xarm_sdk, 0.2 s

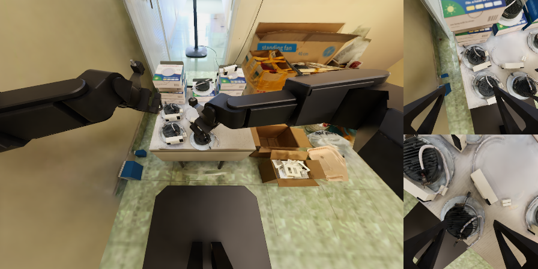R 489 16 55, 18 21 -96, 72 -69 -2, 89. L 531 227 150, 49 -10 -87, -21 -98 -1, 93. Base. Camera 221 27 463, 51 0 -86, 0 -100 0
right.set_servo_cartesian([489.3, 15.8, 54.9, -178.9, -15.9, 45.9])
right.set_gripper_position(753)
left.set_servo_cartesian([530.9, 227.1, 150.1, -179.5, -30.0, -12.2])
left.set_gripper_position(791)
base.move(0.0, 0.0, 0.0)

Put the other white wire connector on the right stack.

right.set_servo_cartesian([505.9, 6.6, 52.5, -178.9, -15.4, 48.8])
right.set_gripper_position(762)
left.set_servo_cartesian([530.9, 227.4, 150.1, -179.5, -30.0, -12.1])
left.set_gripper_position(806)
